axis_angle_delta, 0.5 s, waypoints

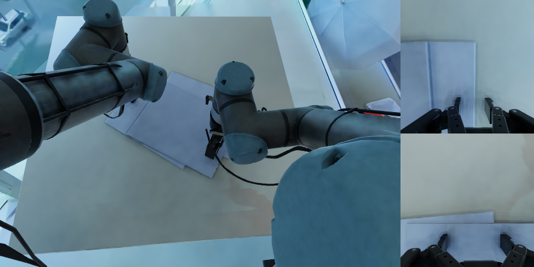R 405 -136 5, 1 0 -100, -84 55 -1, 88. L 586 128 17, 0 0 -100, 61 79 1, 43. Camera 69 -4 753, 44 -10 -89, -11 -99 5

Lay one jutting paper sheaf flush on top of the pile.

right position: 0.0 0.0 0.2; rotation: 0.12 0.87 0.47 0.1
left position: 0.0 0.0 0.0; gripper: 0.4
